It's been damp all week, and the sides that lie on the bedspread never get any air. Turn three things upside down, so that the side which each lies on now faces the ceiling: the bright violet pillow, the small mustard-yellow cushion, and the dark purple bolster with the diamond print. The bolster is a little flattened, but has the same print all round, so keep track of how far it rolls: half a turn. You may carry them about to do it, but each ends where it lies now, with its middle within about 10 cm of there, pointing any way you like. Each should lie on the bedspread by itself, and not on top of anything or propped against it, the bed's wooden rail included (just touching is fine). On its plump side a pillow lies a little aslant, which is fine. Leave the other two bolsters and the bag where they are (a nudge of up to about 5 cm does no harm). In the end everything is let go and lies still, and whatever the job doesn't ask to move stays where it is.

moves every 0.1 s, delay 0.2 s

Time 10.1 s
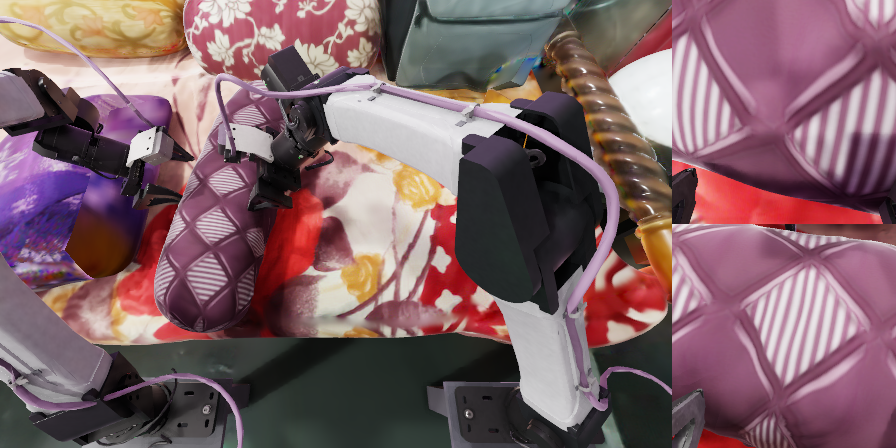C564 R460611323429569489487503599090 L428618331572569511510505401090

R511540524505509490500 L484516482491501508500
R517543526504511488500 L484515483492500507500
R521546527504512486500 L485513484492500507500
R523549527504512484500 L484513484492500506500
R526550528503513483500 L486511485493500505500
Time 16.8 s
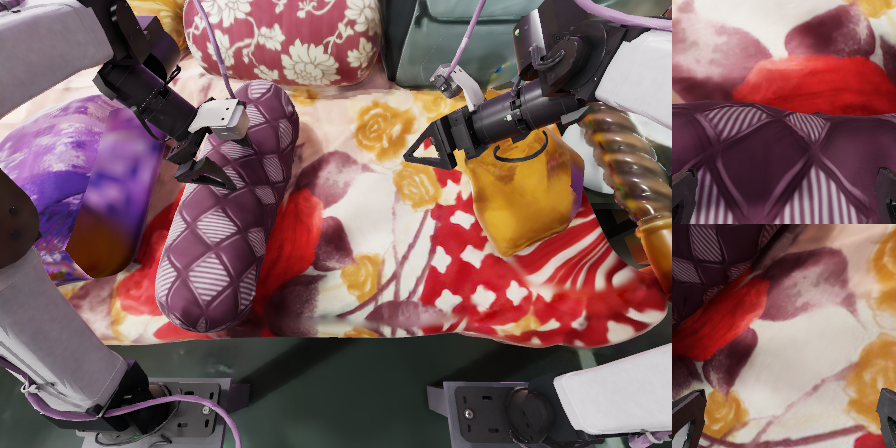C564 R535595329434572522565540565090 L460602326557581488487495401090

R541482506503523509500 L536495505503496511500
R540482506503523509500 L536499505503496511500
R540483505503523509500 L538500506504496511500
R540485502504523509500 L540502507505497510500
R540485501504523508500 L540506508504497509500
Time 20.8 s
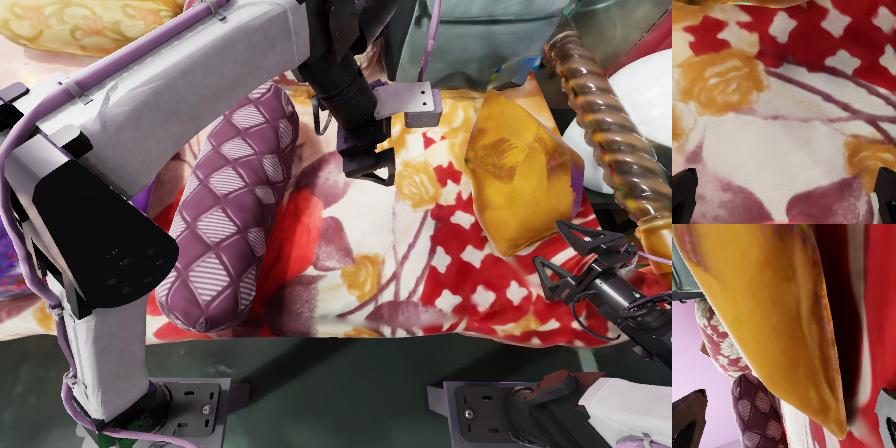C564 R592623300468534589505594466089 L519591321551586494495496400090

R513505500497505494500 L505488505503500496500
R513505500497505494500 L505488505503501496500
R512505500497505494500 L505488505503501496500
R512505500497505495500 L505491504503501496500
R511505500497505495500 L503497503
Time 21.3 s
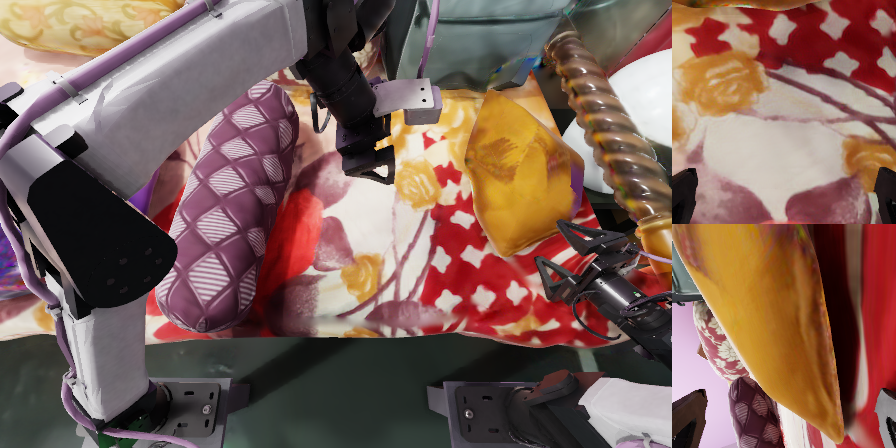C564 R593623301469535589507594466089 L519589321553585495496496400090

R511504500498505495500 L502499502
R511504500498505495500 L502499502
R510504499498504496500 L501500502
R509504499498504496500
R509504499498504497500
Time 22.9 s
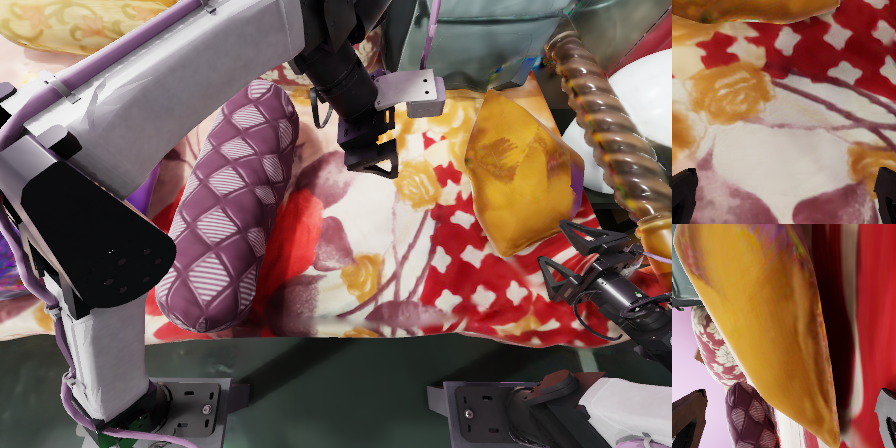C564 R595624301472535589508594466089 L520588322555583496495498400090

R506504500497502498500 L469495505
R506504500497502498500 L472495505502500497500
R506504500497502498500 L472499503501502497500
R506504500497502498500 L464502502
R506504500497502498500 L471501503
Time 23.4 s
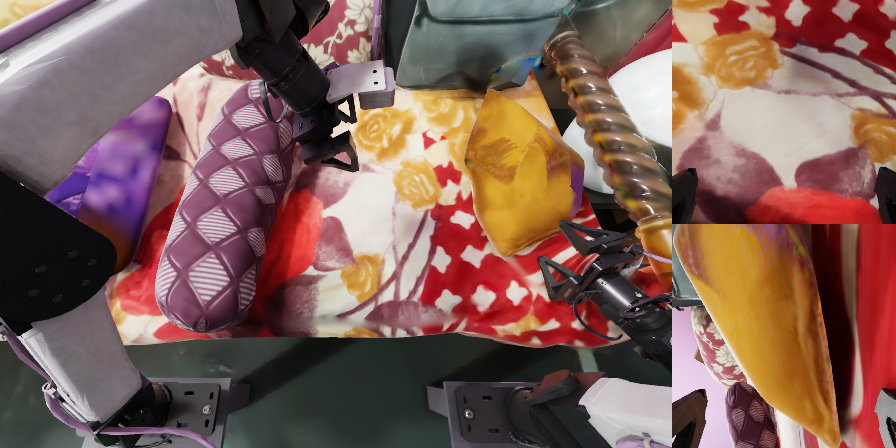C564 R595624301472535589508594466089 L505587324556583498499498400090

R506504500497502498500 L470500502500501499500
R506504500497502498500 L468501497
R506504500497502498500 L462502497498501499500
R506504500497502498500 L469502497
R506504500497502498500 L468503497497501499500
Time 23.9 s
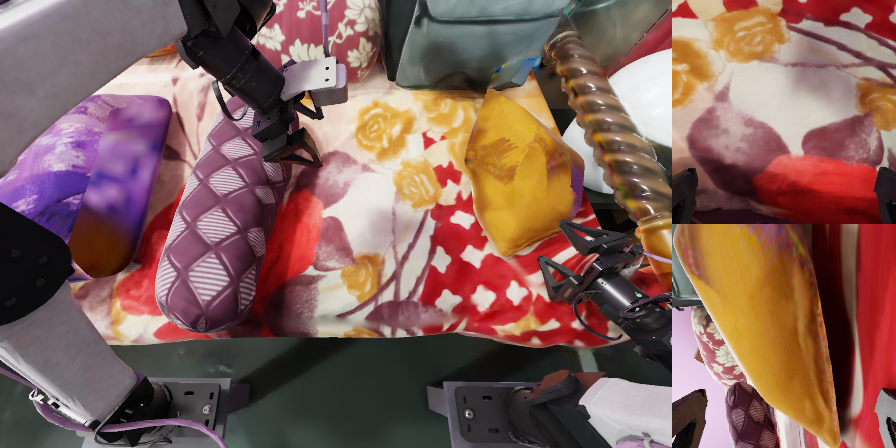C564 R595624301472535589508594466089 L491587327557582500500500400090

R506504500497502498500 L468504496497502499500
R506504500497502498500 L463506495497502499500
R506504500497502498500 L470505495497502499500
R506504500497502498500 L470504495497502499500
R506504500497502498500 L469504494497503498500
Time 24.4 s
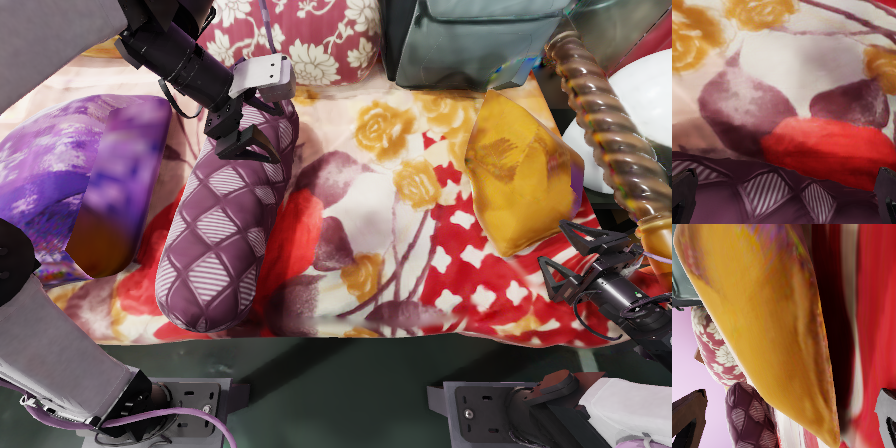C564 R595624301472535589508594466089 L475587329558581503503501400090

R506504500497502498500 L463505494496502498500
R506504500497502498500 L469505494496501499500
R506504500497502498500 L471506493495502499500
R506504500497502498500 L471507493495503498500
R506504500497502498500 L465508494495502498500
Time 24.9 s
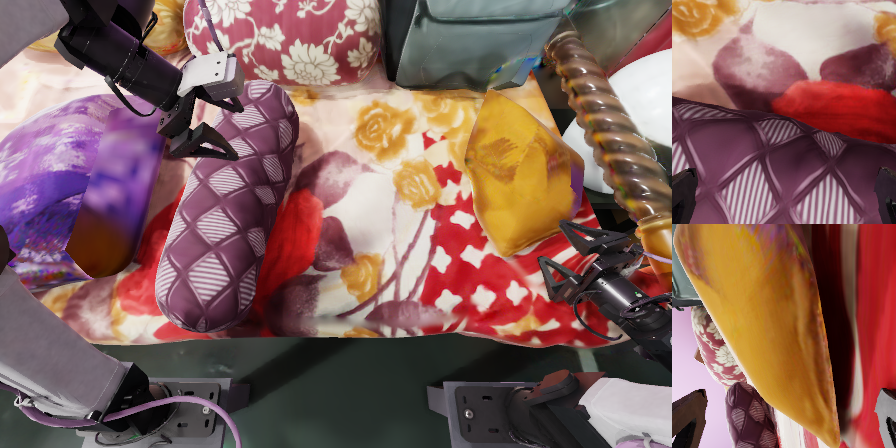C564 R595624301472535589508594466089 L460587331559580506505503400090

R506504500497502498500 L471508497495501498500
R506504500497502498500 L471511499494502498500
R506504500497502498500 L471514499494503497500
R506504500497502498500 L466516499493503497500
R506504500497502498500 L463523499493502497500
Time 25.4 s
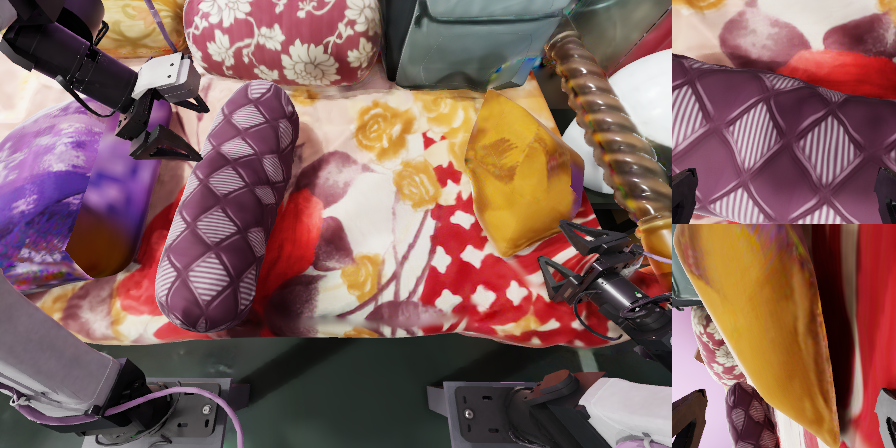C564 R595624301472535589508594466089 L446588331559580507505505400090

R506504500497502498500 L466527499493503496500
R506504500497502498500 L474529497493504496500
R506504500497502498500 L476531498494504496500
R506504500497502498500 L475532499495504496500
R506504500497502498500 L477531499495504496500
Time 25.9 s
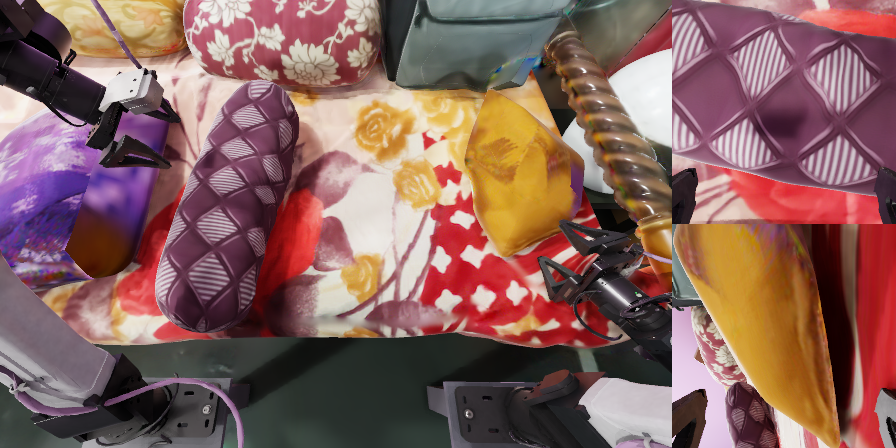C564 R595624301472535589508594466089 L431595333561579506505504400090

R506504500497502498500 L479537499494504496500
R506504500497502498500 L482541499494504496500
R506504500497502498500 L489533499495503497500
R506504500497502498500 L496538498496503497500
R506504500497502498500 L502544496495502498500
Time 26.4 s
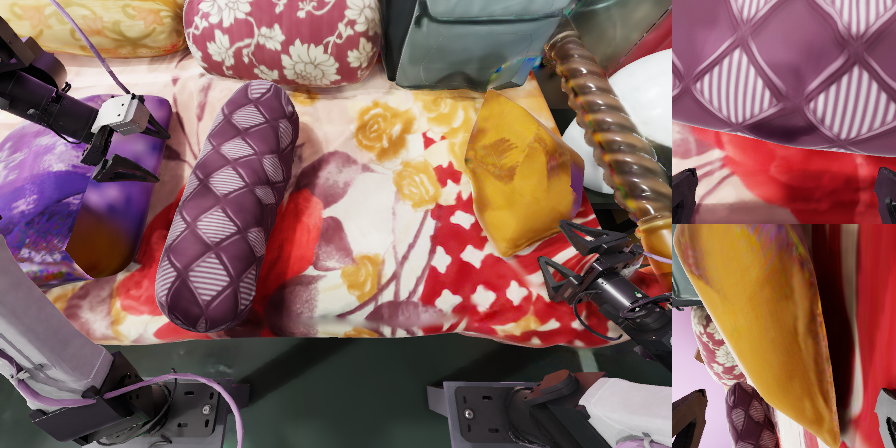C564 R595624301472535589508594466089 L421606334563578504503503400090

R506504500497502498500 L506554495494502498500
R506504500497502498500 L507558497494501498500
R506504500497502498500 L517545497495503498500
R506504500497502498500 L527531496496504499500
R506504500498502498500 L535518495496505499500
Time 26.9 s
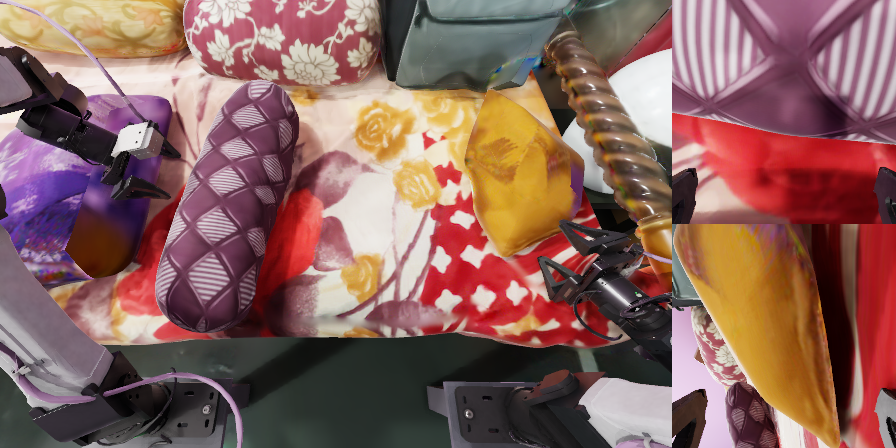C564 R595624301472535589508594466089 L420619333563577503502503400090

R506504500497502498500 L540511494495505499500
R506504500497502498500 L538503494496504499500
R506504500497502498500 L535498494497503499500
R506504500498502498500 L530489493496502499500
R506504500497502498500 L531482491494501499500
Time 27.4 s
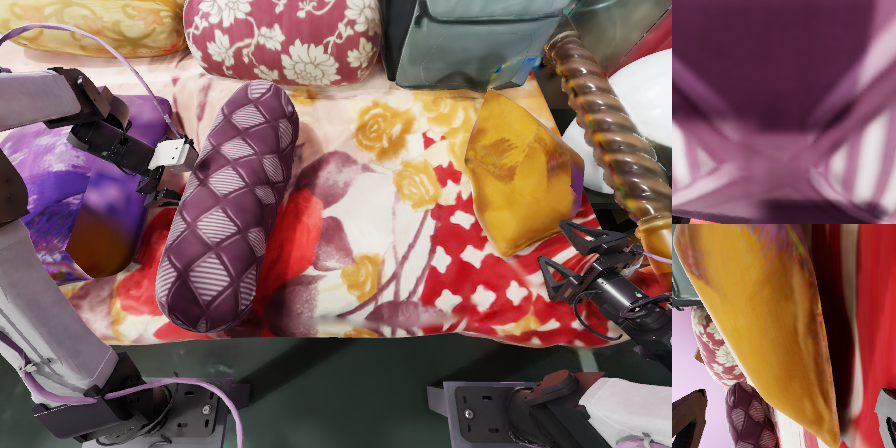C564 R595624301472535589508594466089 L431626332562578499494503400090

R506504500497502498500 L532476490493501498500
R506504500497502498500 L533471489493500498500
R506504500497502498500 L536471487492500498500
R506504500497502498500 L541473486491500498500
R506504500497502498500 L546474485491500498500
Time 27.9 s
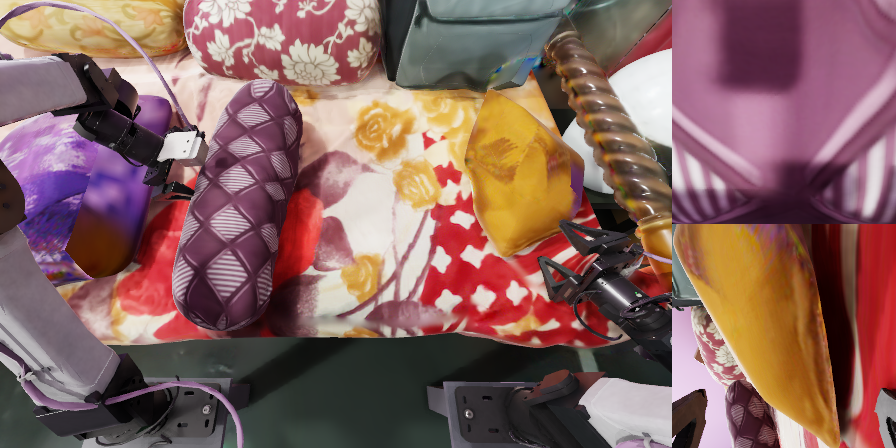C564 R595624301472535589508594466089 L437620333559581500491507401090

R506504500497502498500 L547476485491500498500
R506504500497502498500 L547479485491499499500
R506504500498502498500 L544482486490499499500
R506504500497502498500 L535488487490498500500
R506504500497502498500 L526492487491498500500
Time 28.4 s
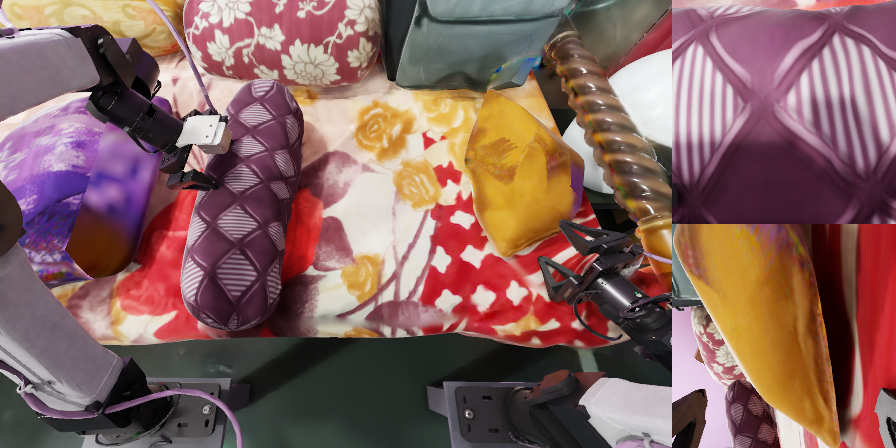C564 R595624301472535589508594466089 L451611331557582499489507401090

R506504500498502498500 L518495487491497501500
R506504500498502498500 L515496487492498501500
R506504500497502498500 L515498487492499501500
R506504500497502498500 L514499487492499502500
R506504500497502498500 L514500487492499502500
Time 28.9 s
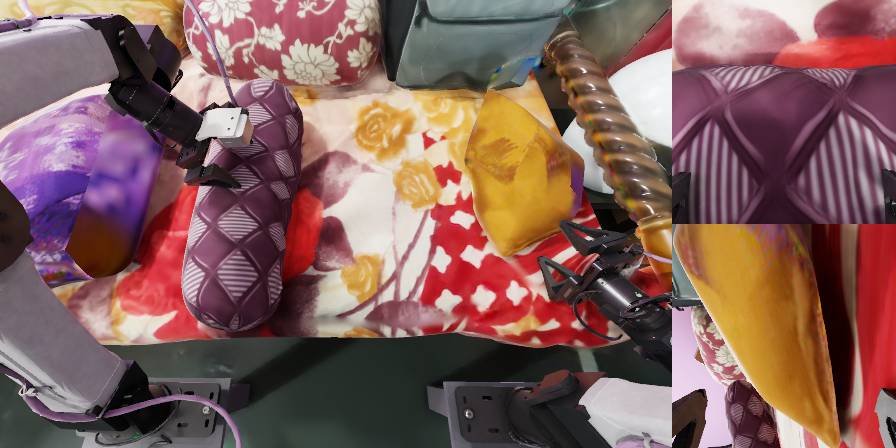C564 R595624301472535589508594466089 L458607331557582499490506401090

R506504500497502498500 L511500487492499502500
R506504500497502498500 L508501487492500502500
R506504500498502498500 L505502487492500502500
R506504500497502498500 L505502487492500502500
R506504500497502498500 L504502487492500502500
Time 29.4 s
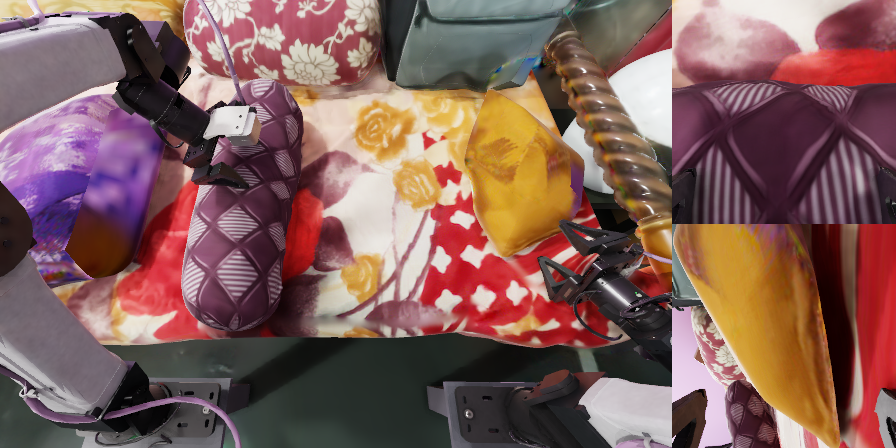C564 R595624301472535589508594466089 L461607331557582499490506401090

R506504500497502498500 L504502487492500502500
R506504500498502498500 L504502488493500502500
R506504500498502498500 L503502488493500501500
R506504500497502498500 L501502490494500501500
R506504500497502498500 L500502491494499500500
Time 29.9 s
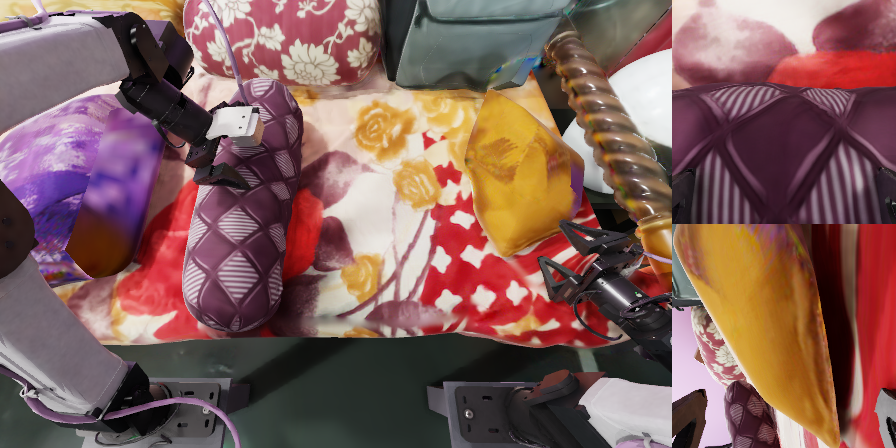C564 R595624301472535589508594466089 L462607330556583498490504401090

R506504500497502498500 L500502492495500500500
R506504500497502498500 L500502493495500500500
R506504500497502498500 L500502494496500500500
R506504500497502498500 L500502496
R506504500497502498500 L500503498
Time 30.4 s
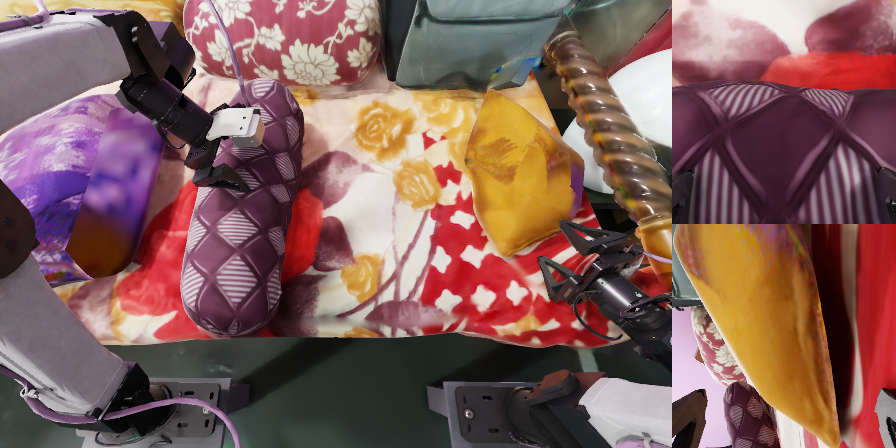C564 R595624301472535589508594466089 L462606329555583495490501400090

R506504500498502498500 L501503499
R506504500497502498500 L501503500
R506504500497502498500 L501503500
R506504500497502498500 L501503501
R506504500497502498500 L501503501
R506503500498502498500 L500503501
R506504500498502498500 L500502501
R506504500497502498500 L500502501
R506504500497502498500 L500502501
R506504500498502497500 L500502501
R503504509497502498500 L494490501501499498500
R501504517497502498500 L488477502501498496500
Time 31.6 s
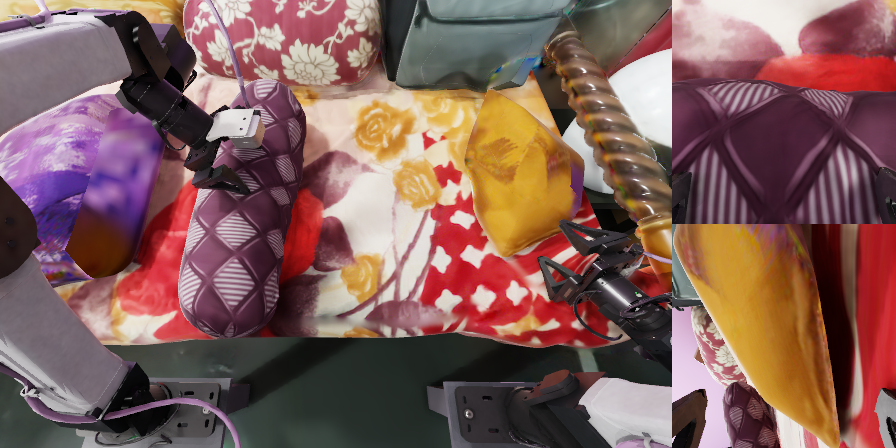C564 R595624301472535589508594466089 L462607328556583494491499400090

R500504525498503497500 L482467502500497495500
R498504528498503498500 L478458501501497493500
R498504529498504500500 L467465509505496494500
R498504529497504501500 L460475512508496494500
R498505528497504501500 L453486514508495495500
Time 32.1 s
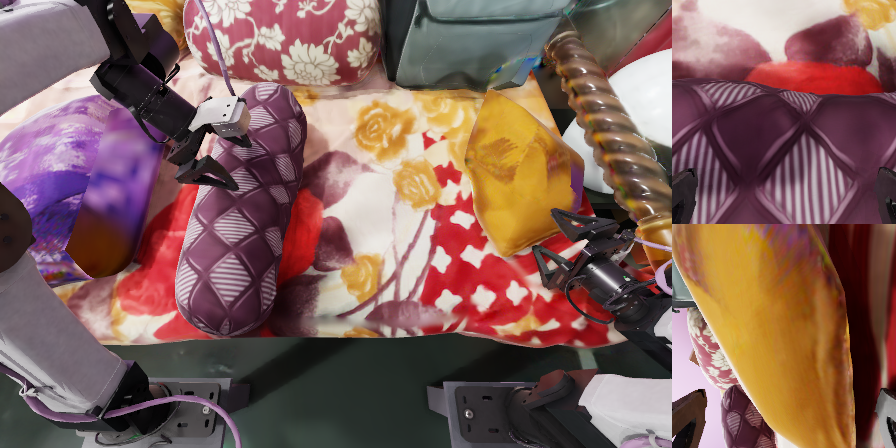C564 R593624307473536589511593466089 L458599325559580489493492401090

R497506525497504502500 L454493515509496495500
R497507520497503502500 L460495516510497497500
R499507513496503502483 L466495516512499498500
R499507507496502503483 L471493515513499499500
R499504505497501502491 L474494516513499499500
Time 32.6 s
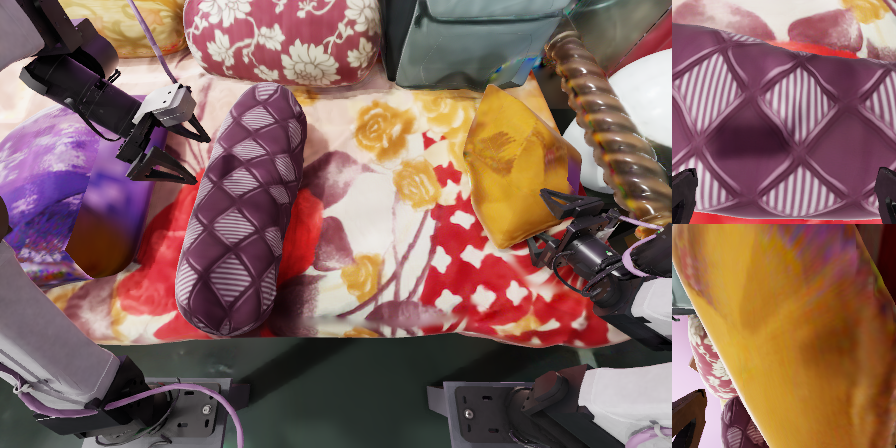C564 R592624317475536590512593466085 L443596325565575492502488401090

R497500505 L475495516512499500500
R497499506 L478495516512500500500
R497499506 L480496515511500501500
R497499506 L481495514511499501500
R497499505 L484494512510499501500
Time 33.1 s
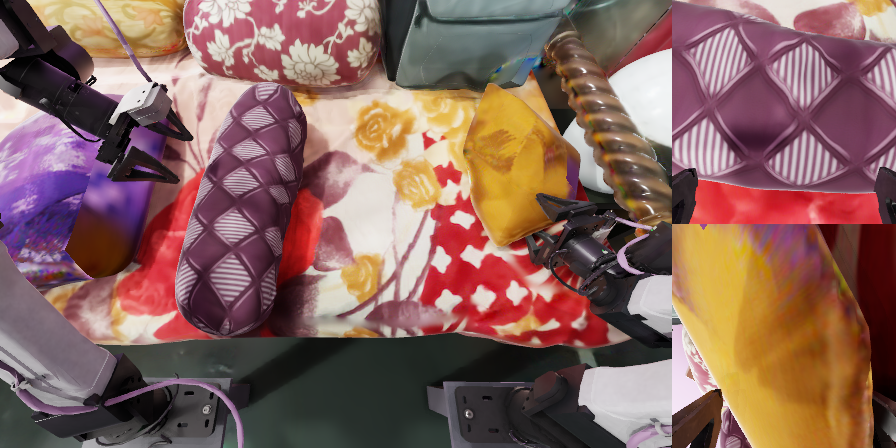C564 R592626317477538590509592463072 L436596326567574495503490401090

R497499506500498500483 L487494511509499501500
R496499508500498500483 L489494511509500501500
R496496509501498500474 L490495511508500502500
R496492510503497500483 L490495510508500502500
R498490511504497499473 L490495509508500502500
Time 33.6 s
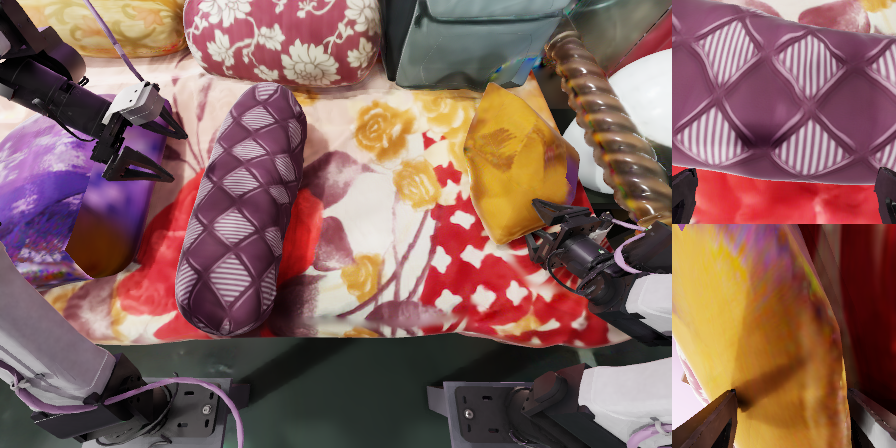C564 R592628317478541588508591460051 L434596327568573496503492400090

R499487512506497498481 L491495508507500502500
R499488511505497499466 L494496507506500501500
R499490509504498499471 L497497506505500501500
R499491509504498499472 L499499504504500501500
R498491508504498499472 L499499504503500501500
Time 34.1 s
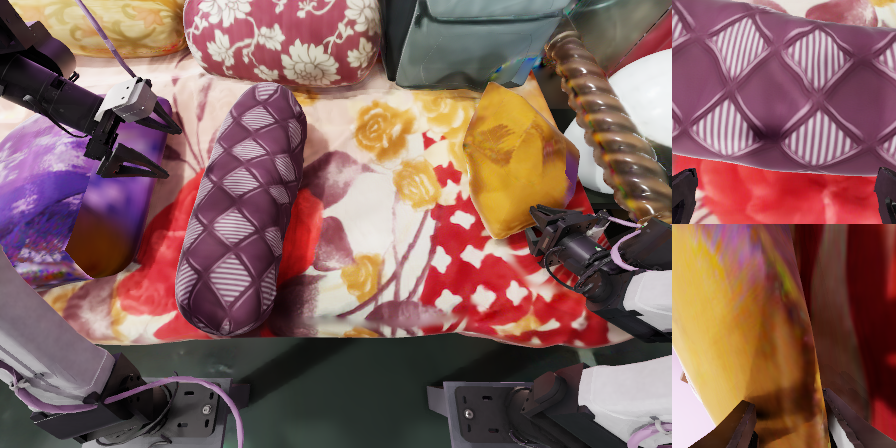C564 R592628318477541588508591460030 L432595328568574499504496400090

R498492508503498499490 L499499504
R499492508503498500490 L500499502
R499492508503498500490 L500499502
R499492508503498500490
R499492508503498500490
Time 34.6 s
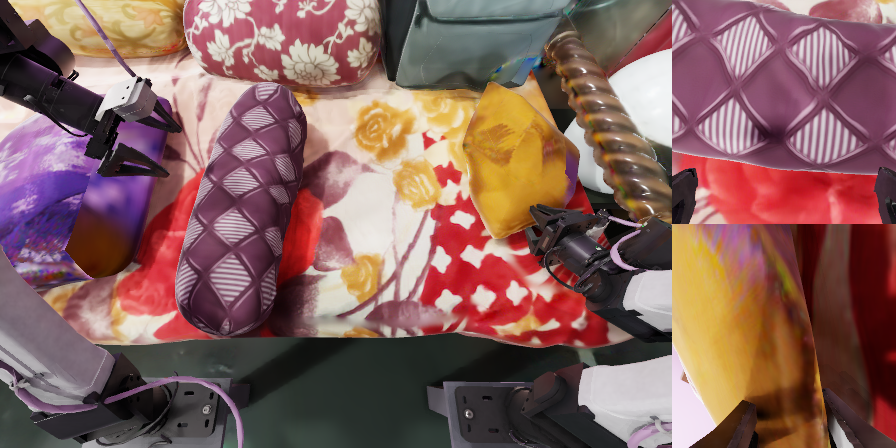C564 R591628318477541588509591460030 L432595329567574501504498400090

R499492508503498500490
R499492508503498500490
R499492508503498500490
R499492508503498500490
R499492508503498500490 L501498499
R499493508503498500490
R499493508503498500490
R499493507503498500490
R499493507503498500490
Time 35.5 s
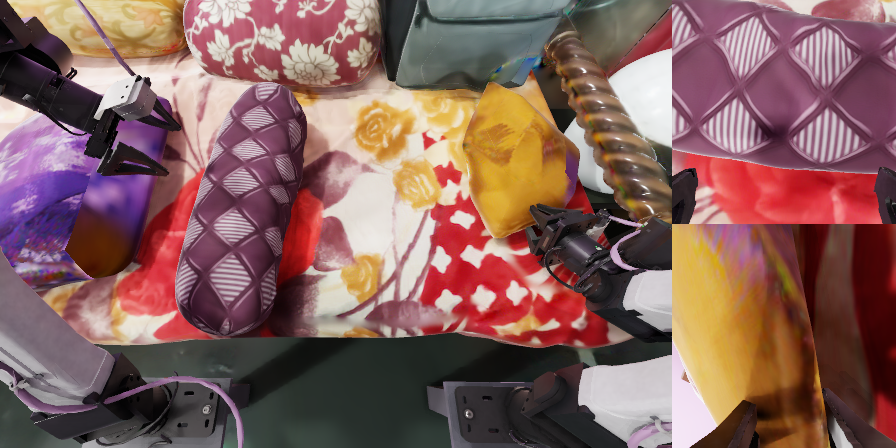C564 R591627318477540589509592461029 L432595330567574502504499400090

R499493507502498500490
R499481506509498502490
R499470505517498503490
R500456502521499504490
R501446500524500503474
R501435498523502502476
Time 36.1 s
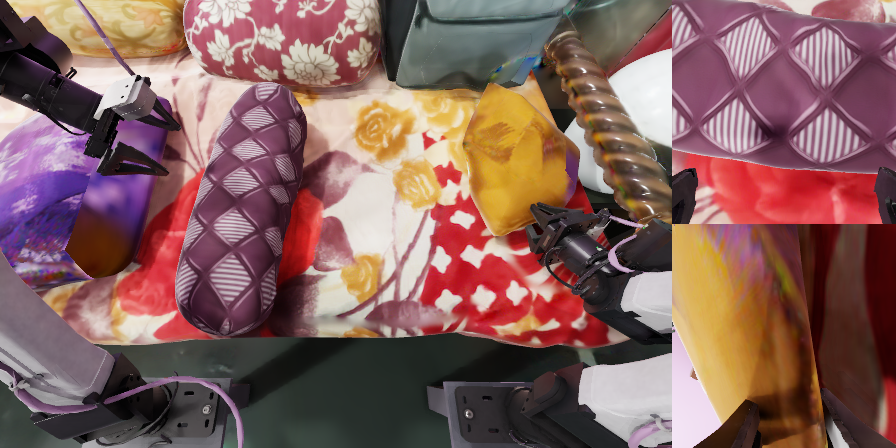C564 R591626319476535590506594465026 L432595330567574502504499400090

R501426496522503499479
R496415496522506494481
R493410497521510489482
R494427501519507488483
R489427502518509486483
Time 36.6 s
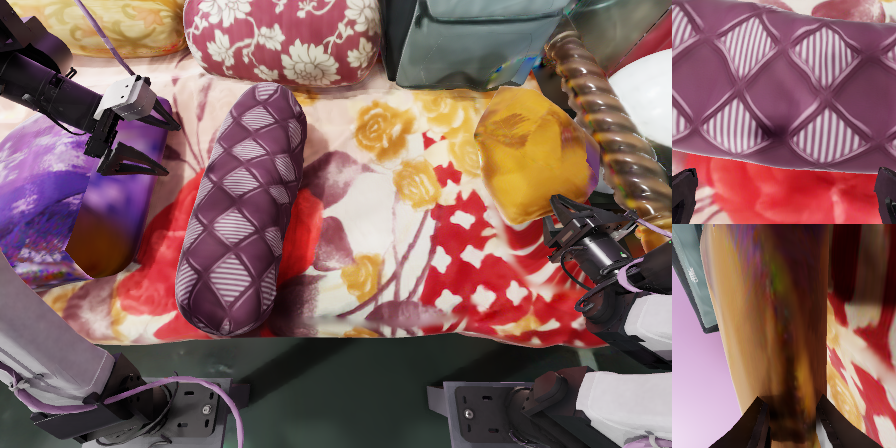C564 R591610316484520597496598479019 L432595330567574502504499400090

R487429501515513486490
R484417498516518484490
R492425498517514484490
R498423499517517484490
R507438502512514466490
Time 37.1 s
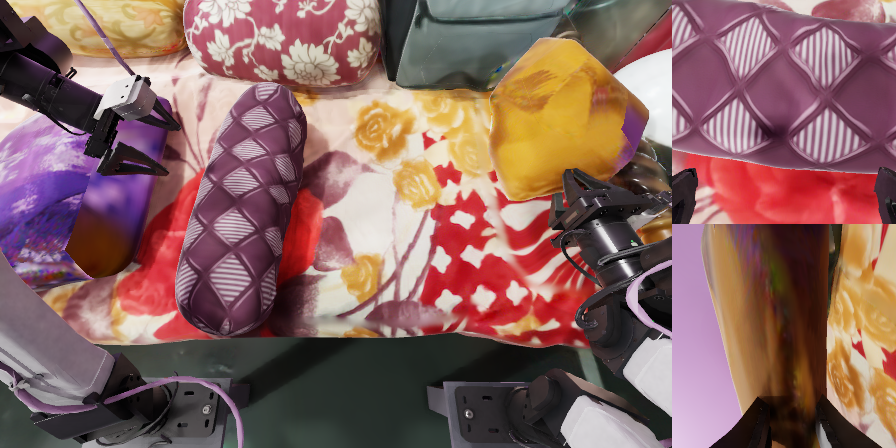C564 R583590315497512599505599489018 L432595330567574502504499400090

R506441501511510446490
R506439501512502430490
R504437502512498422490
R501433503513495418490
R498429504514492415490
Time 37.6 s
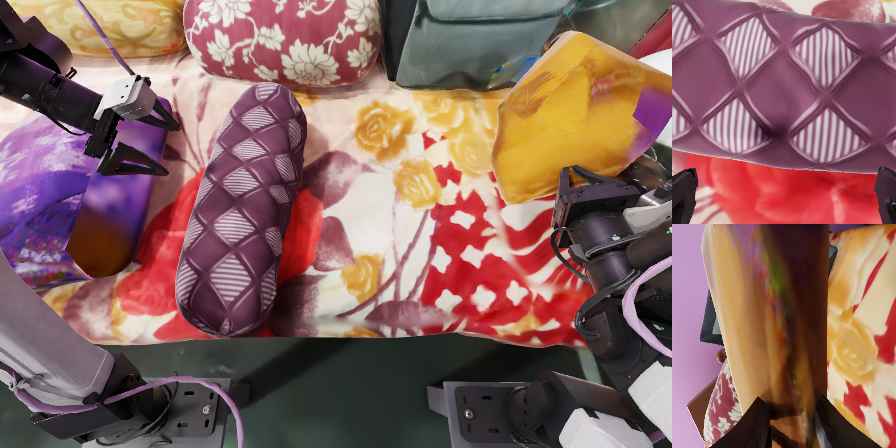C564 R584590314512520597544587477018 L432595330567574502504499400090

R498427505518493435490
R497427505521494456490
R496427505523495473490
R496427505524496482490
R496427505525496487490
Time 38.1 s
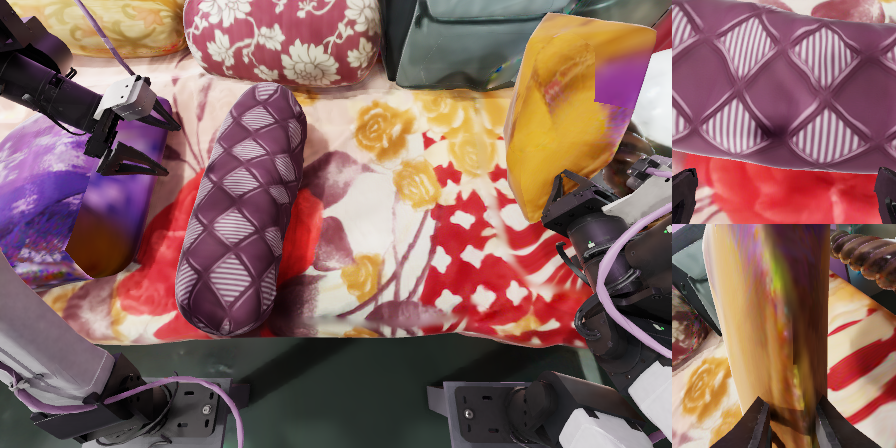C564 R584591314513521597591537479018 L432595330567574502504499400090

R496427505525497490490
R496431505522495471490
R496441503516495451490
R497457502509495436490
R497470501504497429490
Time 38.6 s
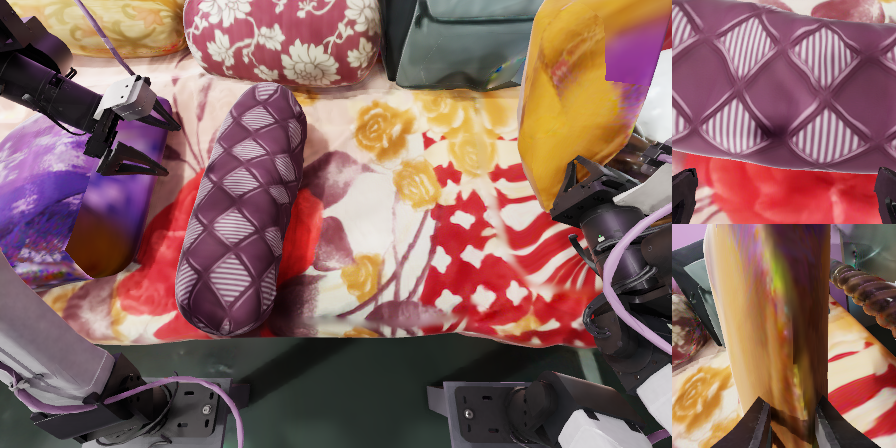C564 R585582315514512598597521484018 L432595330567574502504499400090

R498475500502497426490
R497475500501497424490
R497475500501497423490
R497475501501498423490
R498475500501498424490
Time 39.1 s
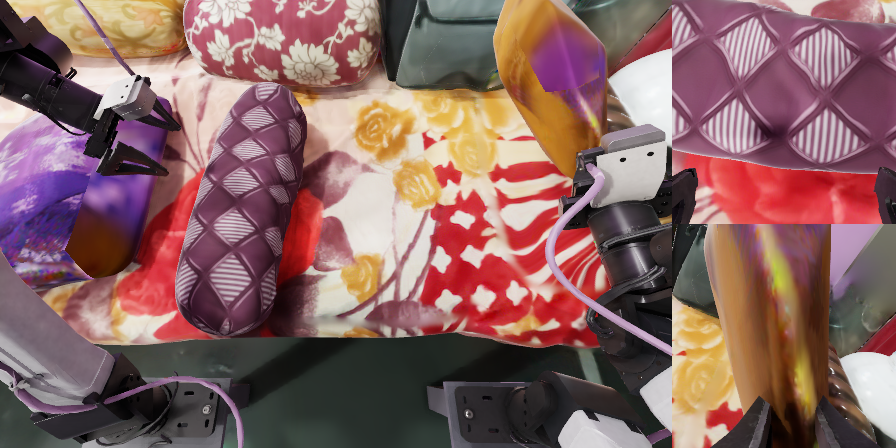C564 R584579315513508599580441494018 L432595330567574502504499400090

R499475500501498424490
R498475500504498445490
R498476500507498466490
R498476500509499483490
R499476500510499491490
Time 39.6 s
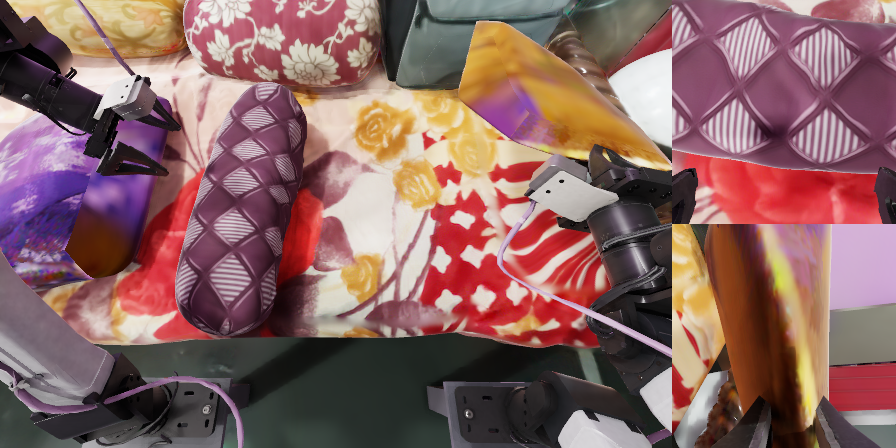C564 R584579315513508599511401506018 L432595330567574502504499400090

R498476500511499496490
R499476500511499498490
R498476500511499499490
R498479500510499499490
R498483500508499500490
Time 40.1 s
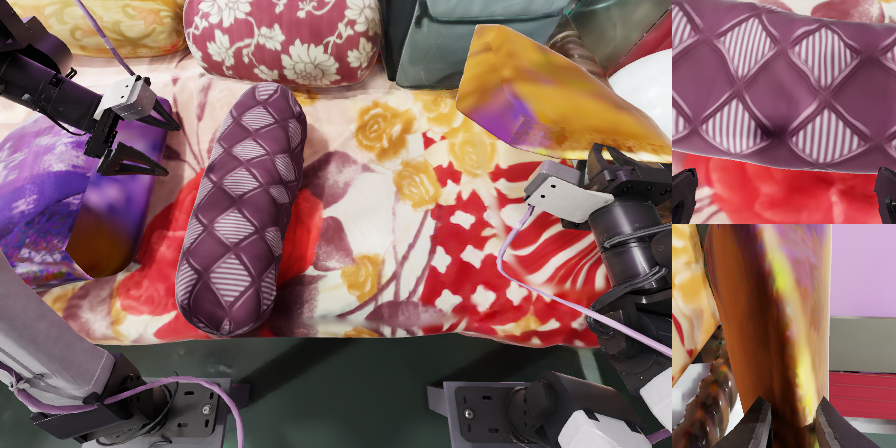C564 R584578315513506599500400506018 L432595329567574502504499400090

R499488500506500500490
R500494500503500501490
hold
hold
R500503500
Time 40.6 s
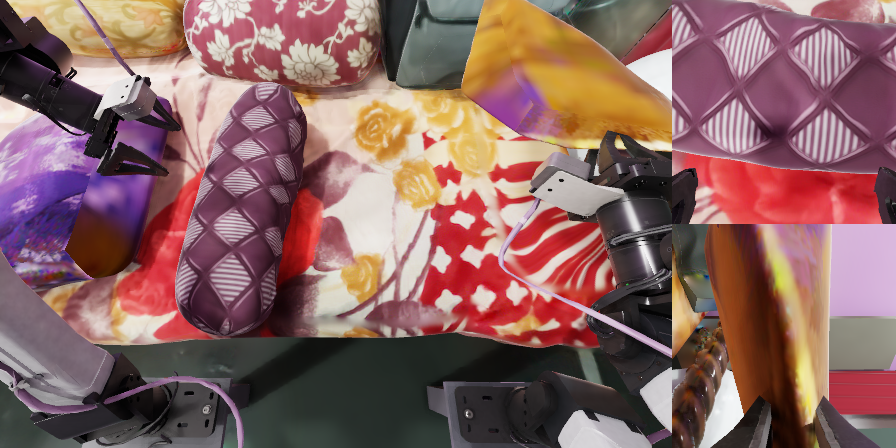C564 R584572315512497599498400497018 L432595329567574502504499400090

R500503500
R499511501498507501490
R498519501496514501490
R499526501495521502490
R507534500493528502490
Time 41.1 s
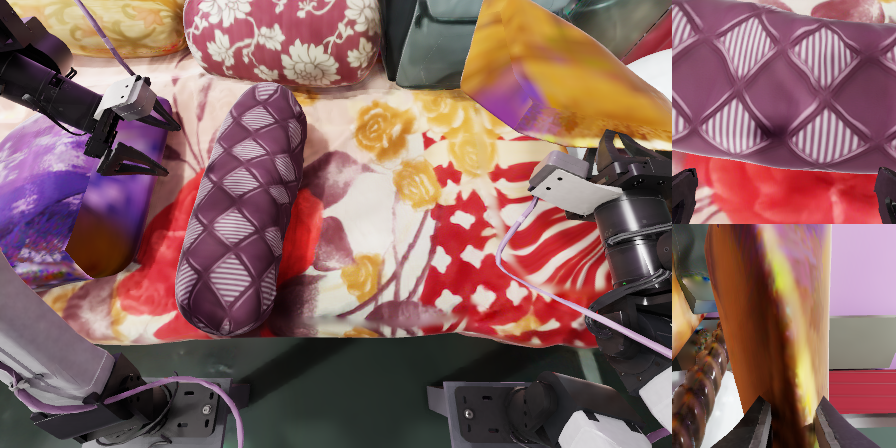C564 R582572316513497599499400497018 L432595329567574502504499400090

R516537498492533502490
R520535495493535501490
R522533492495533501490
R521532490497530502490
R519537489496522503490
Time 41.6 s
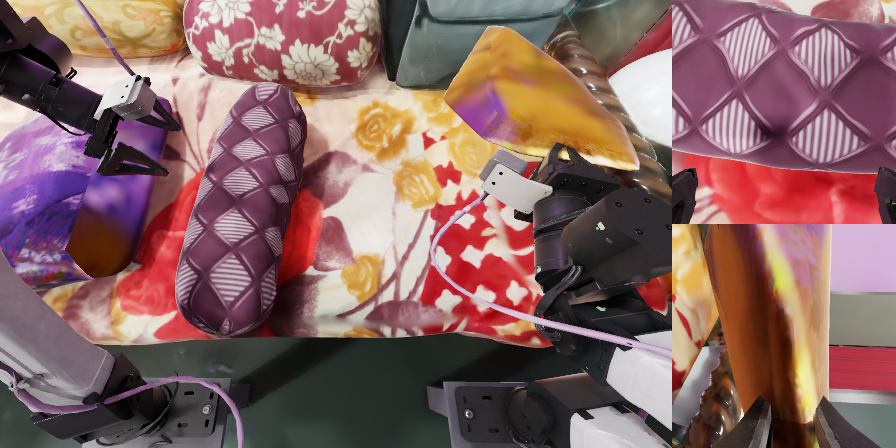C564 R577583319533506594501400507018 L432595329567574502504499400090

R516540489496516503490
R513535489496511503490
R510532491496507502490
R507528492496505502490
R506527493496504502490
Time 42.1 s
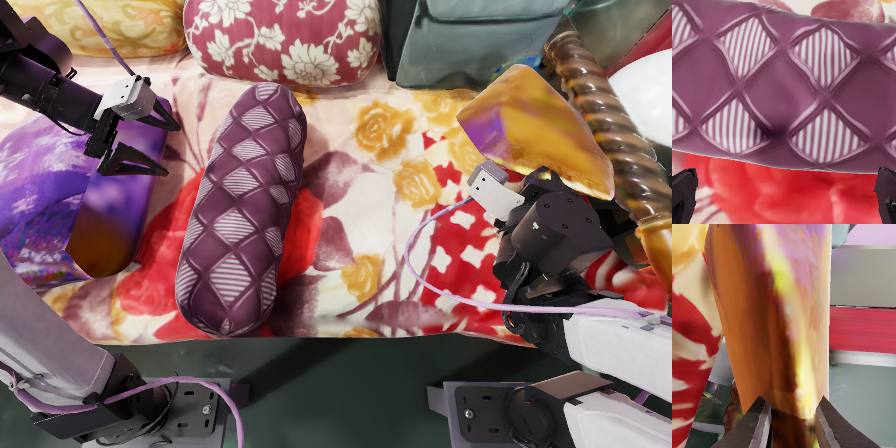C564 R580596318551513585505401511018 L432595329567574502504499400090

R506527492495504501490
R506526491495503500490
R507524491495503500490
R506522492495503500490
R506520492495503500490
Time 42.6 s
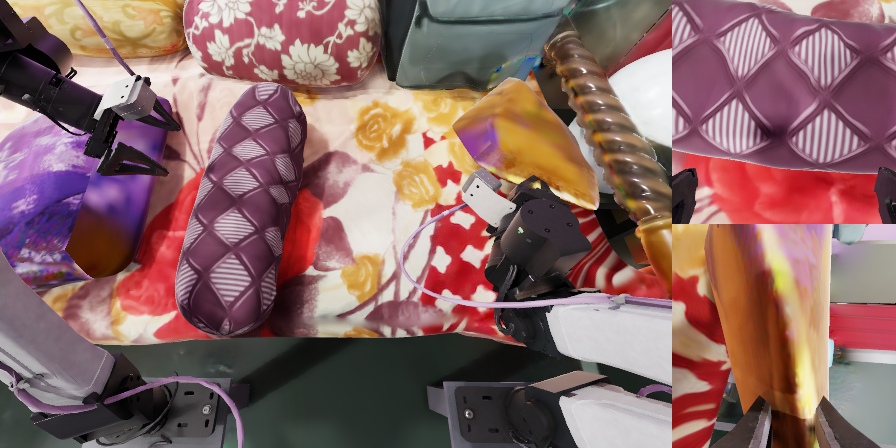C564 R580602318551515585509401513018 L432595329567574502504499400090

R505520492494503499490
R506522491494503499490
R506520491494503499490
R507518490494503498490
R507517490493502498490
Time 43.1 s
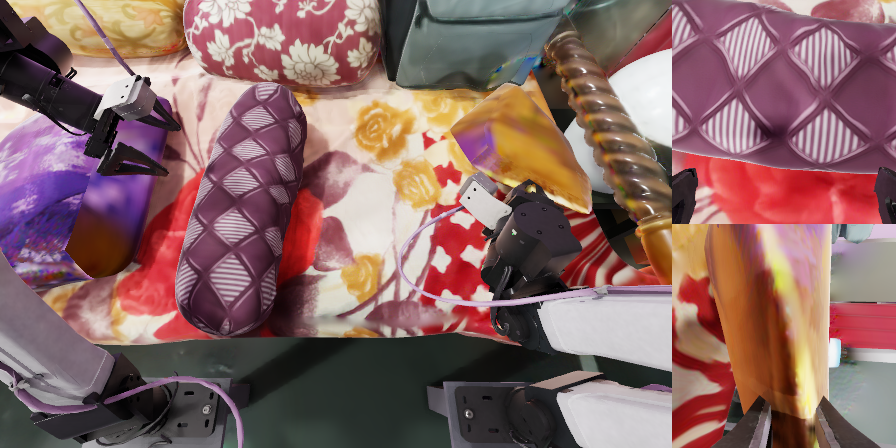C564 R580605318551516585511401512018 L432595329567574502504499400090

R507517490493502498490
R506517490493502498490
R505517490493502498490
R505516491492502497490
R504515493492502497490
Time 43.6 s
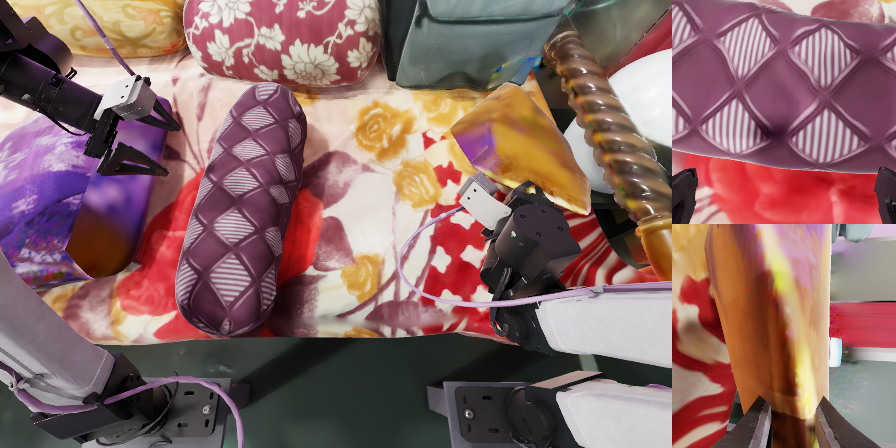C564 R580605318551516585512401511018 L432595329567574502504499400090

R504515493492502497490
R504515493492502497490
R504514494492502497540
R504514494492502497540
R502512495493501497540
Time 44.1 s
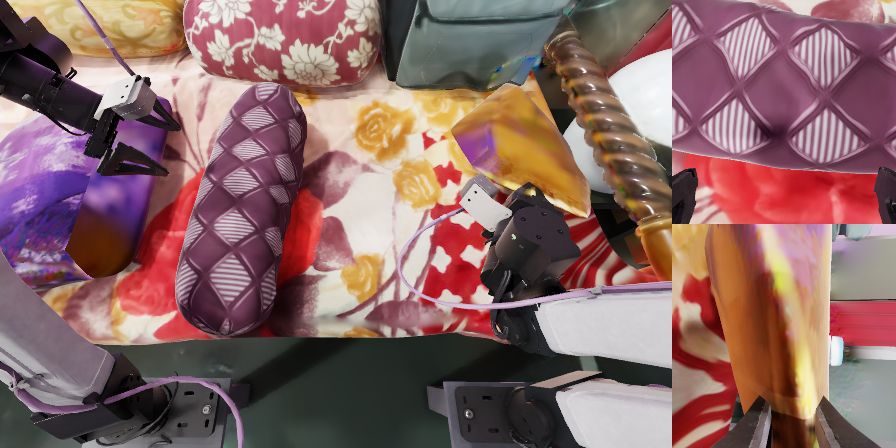C564 R580606317551516584512401511022 L432595329567574502504499400090

R499506499496499498534
R498499502500498499528
R498497503501498500511
R497497503
R497497503
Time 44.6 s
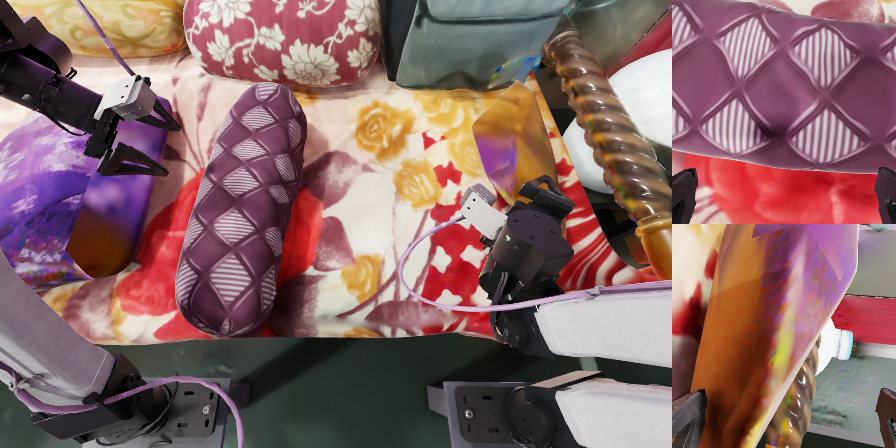C564 R582610315554521582509402519089 L432595329567574502504499400090

R498497503
R494498498500498502500
R492499493499499503500
R489498487497500504500
R489500481495501506500
